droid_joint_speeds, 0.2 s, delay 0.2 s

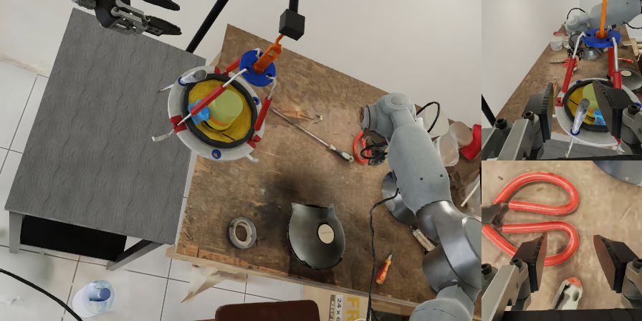R joints 12 50 -61 44 148 6 71, 635 -555 42, 9 -49 -87, -99 -17 -1, 45. L joints -28 -19 58 -92 -77 9 56, 518 140 411, 25 -92 -29, -97 -25 -1, 36. Camera 82 235 926, 40 -37 -84, 11 -89 44

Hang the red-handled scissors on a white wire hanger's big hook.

[0.00, -0.34, -0.11, 0.47, -0.25, -0.26, -0.40, 0.51, 0.00, 0.00, 0.00, 0.00, 0.00, 0.00, 0.00, 0.64]
